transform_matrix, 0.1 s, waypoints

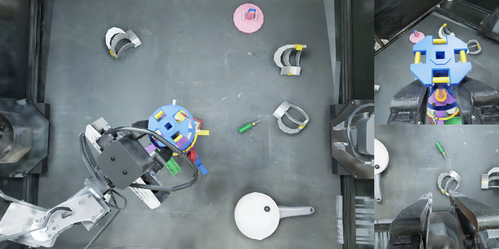R 3 -276 240, 2 42 -91, 100 0 2, 22. L 13 36 289, 59 -65 -48, -74 -67 -1, 19. Camera -4 6 721, 6 0 -100, 0 -100 0
right matrix: -0.009 1.000 0.020 0.003 0.906 -0.001 0.424 -0.276 0.424 0.022 -0.905 0.240; gripper: 0.022
left matrix: 0.316 -0.742 0.591 0.013 -0.365 -0.670 -0.647 0.036 0.876 -0.011 -0.482 0.289; gripper: 0.019

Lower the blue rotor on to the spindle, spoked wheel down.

right matrix: -0.010 1.000 0.019 0.003 0.902 0.001 0.432 -0.276 0.432 0.022 -0.902 0.240
left matrix: 0.301 -0.744 0.597 0.012 -0.369 -0.668 -0.646 0.034 0.879 -0.026 -0.476 0.271; gripper: 0.000
